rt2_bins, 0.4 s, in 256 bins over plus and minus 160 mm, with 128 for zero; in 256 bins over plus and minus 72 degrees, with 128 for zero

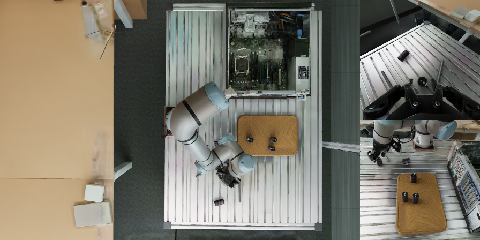R 229 -286 53, -27 -32 -91, -75 66 -1, 58. Camera 52 -37 2010, -2 2 -100, 100 1 -2

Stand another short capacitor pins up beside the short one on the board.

0 127 126 118 128 128 128 203
